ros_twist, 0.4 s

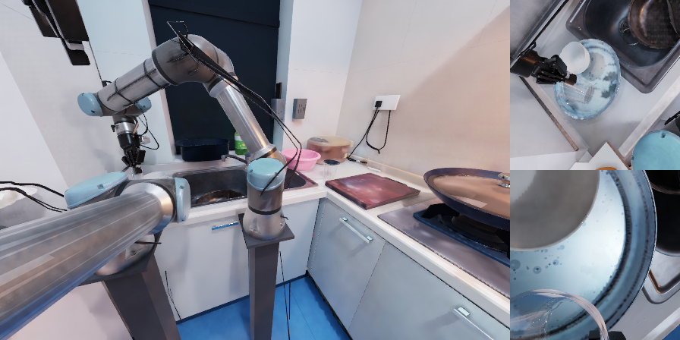R 336 274 335, -45 -17 -88, -44 -81 39, 8. L -20 169 695, 52 24 -82, -58 -61 -54, 88. Camera -425 -63 607, 89 -25 -38, -26 -97 1

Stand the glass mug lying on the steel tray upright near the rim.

right_twist: {linear: {x: -0.039, y: 0.062, z: -0.009}, angular: {x: 0.24, y: -0.83, z: -0.52}}
right_gripper: {position: 0.000}
left_twist: {linear: {x: 0.000, y: 0.000, z: 0.000}, angular: {x: 0.00, y: 0.00, z: 0.00}}
left_gripper: {position: 0.088}
